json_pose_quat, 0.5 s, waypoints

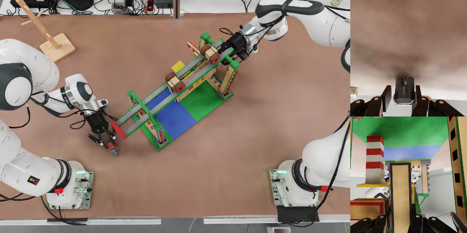R 494 -158 205, -59 76 -25, -79 -61 0, 32. L 153 346 27, -72 -38 -58, 47 -88 0, 42. Camera -87 15 1036, 35 1 -94, -1 -100 -1
{"right": {"position": [0.494, -0.158, 0.205], "rotation": [0.269, -0.710, 0.348, 0.550], "gripper": 0.032}, "left": {"position": [0.153, 0.346, 0.027], "rotation": [0.110, 0.861, 0.216, -0.447], "gripper": 0.042}}

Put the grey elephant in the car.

{"right": {"rotation": [0.269, -0.709, 0.350, 0.550], "gripper": 0.000}, "left": {"position": [0.157, 0.345, 0.027], "rotation": [0.114, 0.861, 0.213, -0.447], "gripper": 0.035}}
